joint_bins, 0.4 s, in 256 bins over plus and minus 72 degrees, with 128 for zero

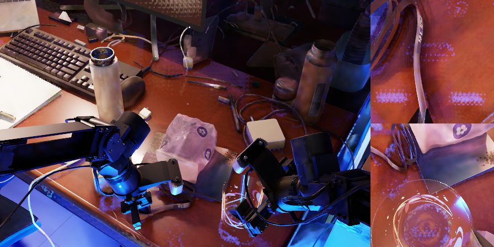R joints 17 90 54 -13 -23 -28, 366 -122 84, 44 56 -70, 79 -61 1, 88. L joints -26 115 83 -42 14 47, 370 78 19, 9 -32 -94, -97 -26 -1, 4. Camera -129 -36 719, 74 5 -68, 7 -100 0

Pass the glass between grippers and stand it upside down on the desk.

130 133 129 133 129 129 249 124 125 125 130 126 121 0
